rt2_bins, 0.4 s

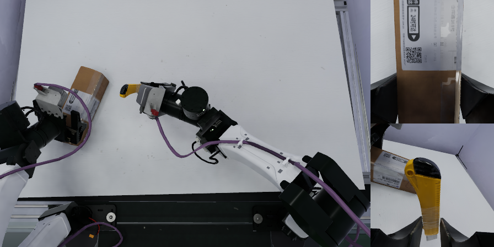R 352 117 148, 40 91 -12, 85 -32 41, 22. L 287 338 49, 67 -23 -71, -32 -95 1, 71. Camera 144 0 749, 19 0 -98, 0 -100 0

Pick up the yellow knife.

0 131 136 121 129 124 133 210 128 128 128 128 128 128 95
